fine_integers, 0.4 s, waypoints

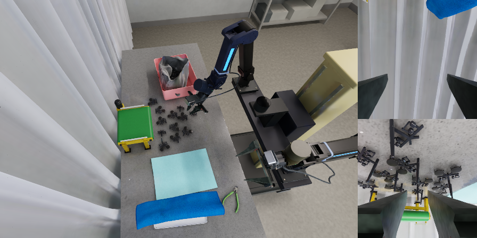R 338 -167 79, 60 23 -76, -36 93 0, 30. L 247 251 290, 99 -1 -10, 0 100 -9, 86. Camera 514 405 934, -10 -53 -84, -98 19 0
33842,-16668,7925,-4411,24084,1652,3026,24655,25135,29016,-642,16720,-778,8560

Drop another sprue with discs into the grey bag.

35236,-16152,4389,-4216,24150,1588,3130,24656,25127,29007,-637,16723,-778,8560
